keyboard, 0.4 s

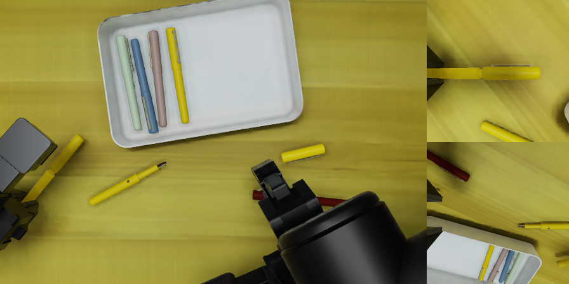R 59 588 -39, -22 88 42, -41 -47 78, 31. L -279 663 -77, 0 100 -2, 77 -2 -64, 12. Camera 698, -2 100 2, 100 2 0

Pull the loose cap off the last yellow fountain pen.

L> d20 r40 k2 e2 l2 x12
